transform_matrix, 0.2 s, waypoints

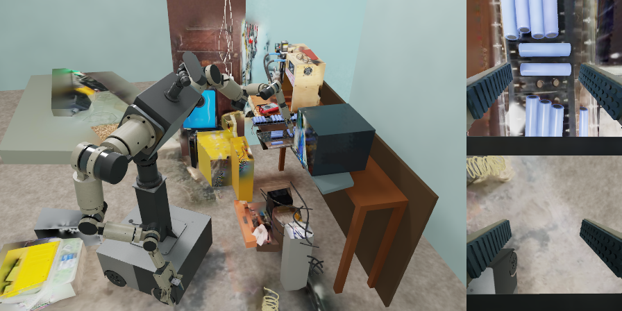R 403 -440 -237, 30 -2 -95, -2 -100 2, 76. L 619 624 74, 29 18 -94, 54 -84 0, 74. Base. Head 52 58. Camera 946 -1167 1127, -30 77 -57, 93 36 0
right matrix: 0.953 -0.023 0.301 0.403 -0.016 -1.000 -0.024 -0.440 0.302 0.018 -0.953 -0.237; gripper: 0.076
left matrix: 0.793 0.539 0.286 0.619 0.507 -0.843 0.181 0.624 0.338 0.002 -0.941 0.074; gripper: 0.074
base: 0.000 0.000 0.000
head: 0.911 1.014

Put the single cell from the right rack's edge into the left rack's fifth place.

left matrix: 0.885 0.375 0.275 0.614 0.348 -0.927 0.142 0.610 0.308 -0.030 -0.951 0.088; gripper: 0.076
head: 0.910 1.013
